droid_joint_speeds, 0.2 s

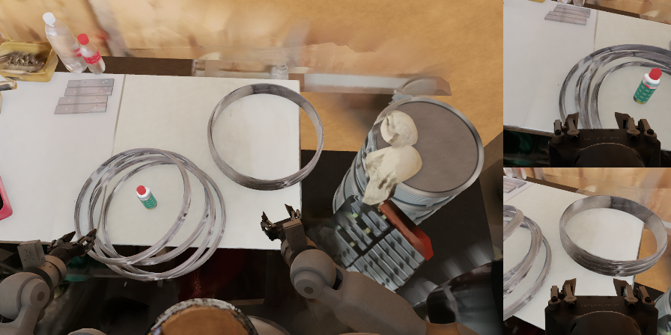R joints -57 38 -17 138 74 -41 58, 394 -114 154, 70 22 -68, 35 -94 6, 60. L joints 130 -51 -72 -131 -72 40 -11, 326 401 120, 67 -5 -74, 10 -98 16, 60. Camera 28 -41 1259, 40 -1 -91, 3 -100 2

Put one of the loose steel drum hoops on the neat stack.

[1.19, 0.95, -0.92, -0.57, 0.87, 0.00, 0.99, 0.62, -0.10, 0.35, 0.03, 0.15, -0.88, 0.04, -0.76, 0.62]
